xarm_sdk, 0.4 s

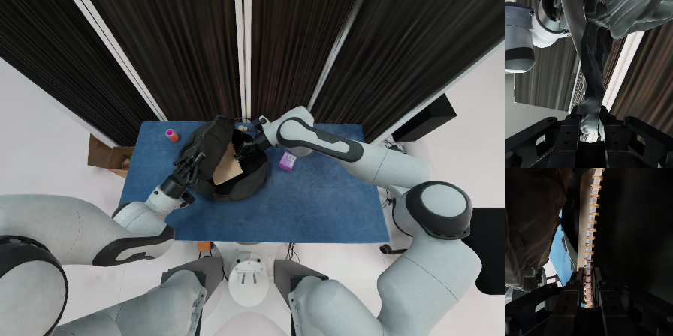R 527 62 105, -34 78 -52, 21 -48 -85, 10. L 451 190 255, 79 -57 23, 61 75 -26, 11. Camera 187 1 848, 36 0 -93, 4 -100 1
right.set_servo_cartesian([527.4, 62.5, 105.2, -121.4, 0.1, 23.6])
right.set_gripper_position(103)
left.set_servo_cartesian([450.9, 190.0, 255.0, -48.2, 69.9, -85.9])
left.set_gripper_position(110)

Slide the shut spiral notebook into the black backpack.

right.set_servo_cartesian([533.5, 69.3, 86.9, -127.5, 0.2, 23.7])
right.set_gripper_position(241)
left.set_servo_cartesian([450.9, 190.1, 255.0, -48.0, 69.9, -85.6])
left.set_gripper_position(4)
